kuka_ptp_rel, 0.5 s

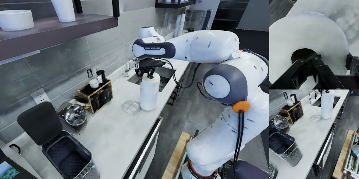R joints -37 -5 12 -109 -1 105 20, 493 -228 269, -1 -3 -100, 71 70 -2, 41. Camera 127 423 757, 45 -65 -61, -82 -57 0

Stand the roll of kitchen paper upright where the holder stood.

PTP_REL {A1 -0.25, A2 0.05, A3 0.16, A4 0.16, A5 0.12, A6 -0.20, A7 -0.25}
GRIP(2.0)
